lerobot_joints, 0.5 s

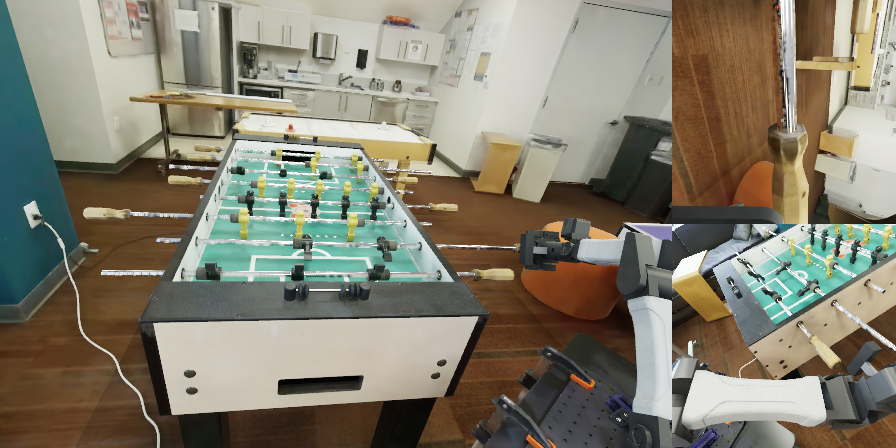R joints -55 140 109 -1 -17 -100, 394 -554 88, 70 -50 -51, 41 -30 86, 74. Camera 162 610 607, 64 -60 -47, -63 -76 11
{"j1.pos": -55.2, "j2.pos": 140.2, "j3.pos": 109.4, "j4.pos": -1.1, "j5.pos": -16.9, "j6.pos": -99.8, "grip.pos": 100}

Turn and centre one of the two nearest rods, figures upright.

{"j1.pos": -55.8, "j2.pos": 152.0, "j3.pos": 125.0, "j4.pos": -1.4, "j5.pos": -14.3, "j6.pos": -101.5, "grip.pos": 84}
